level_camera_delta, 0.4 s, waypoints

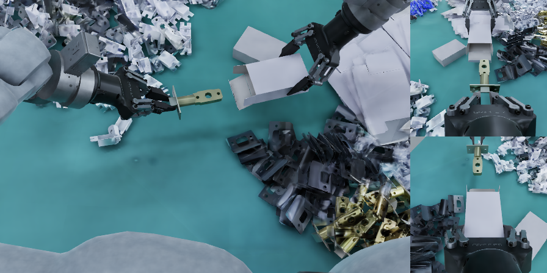R 139 781 492, -58 80 -15, -25 0 97, 70. L -78 759 424, 68 71 19, 27 0 -96, 18. Camera 875, -2 91 42, 100 2 0

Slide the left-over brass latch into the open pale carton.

R500500500500500500493 L516503514501500500493
